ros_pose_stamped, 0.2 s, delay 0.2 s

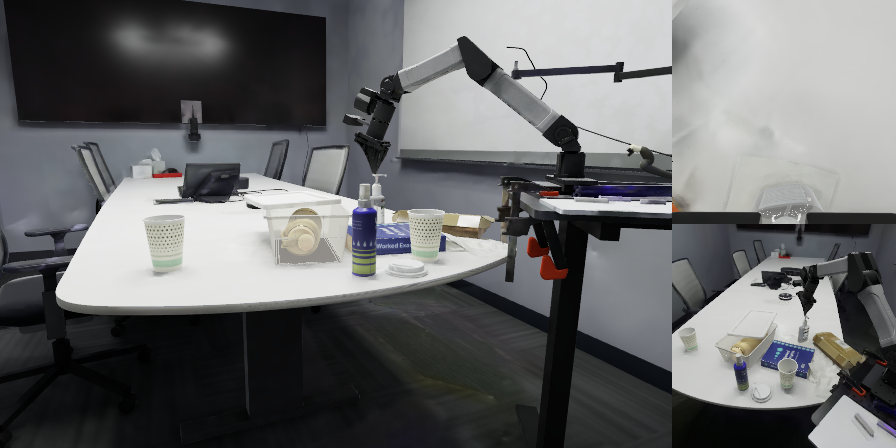R 506 -156 193, 38 -11 -92, -29 -96 0, 0. Camera 308 1168 265, 23 -96 -18, -97 -24 0
pose: {position: {x: 0.5062, y: -0.1564, z: 0.1935}, orientation: {x: 0.969, y: -0.146, z: 0.199, w: 0.028}}
gripper: {position: 0.0000}

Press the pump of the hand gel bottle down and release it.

pose: {position: {x: 0.4881, y: -0.1520, z: 0.1620}, orientation: {x: 0.976, y: -0.147, z: 0.161, w: 0.023}}
